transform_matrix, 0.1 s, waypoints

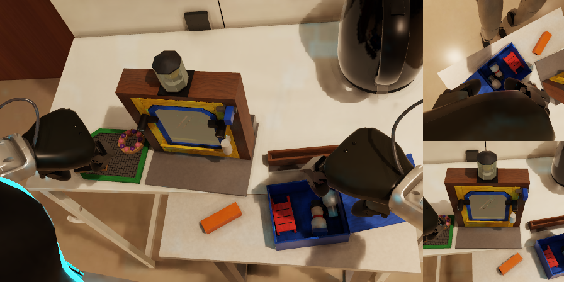R 242 -213 140, -16 22 -96, 36 92 15, 36, tips -31 61 128, -28 105 123, -56 44 54. L 232 183 147, 3 30 -95, 58 -78 -23, 31, tips 7 67 131, 4 105 135, 43 41 59. Camera 22 -196 708, 44 27 -86, 21 -96 -20
right matrix: -0.917 0.364 -0.162 0.242 0.325 0.919 0.222 -0.213 0.230 0.151 -0.961 0.140; gripper: 0.036; thumb: -0.031 0.061 0.128; index: -0.028 0.105 0.123; middle: -0.056 0.044 0.054
left matrix: 0.811 0.584 0.027 0.232 0.550 -0.779 0.300 0.183 0.196 -0.229 -0.953 0.147; gripper: 0.031; thumb: 0.007 0.067 0.131; index: 0.004 0.105 0.135; middle: 0.043 0.041 0.059

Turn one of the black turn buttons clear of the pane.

right matrix: -0.749 0.624 -0.221 0.248 0.576 0.779 0.247 -0.246 0.326 0.058 -0.944 0.170; gripper: 0.032; thumb: -0.030 0.061 0.127
left matrix: 0.882 0.421 0.212 0.248 0.273 -0.823 0.499 0.158 0.384 -0.382 -0.840 0.144; gripper: 0.033; thumb: 0.007 0.066 0.131; index: 0.004 0.106 0.135
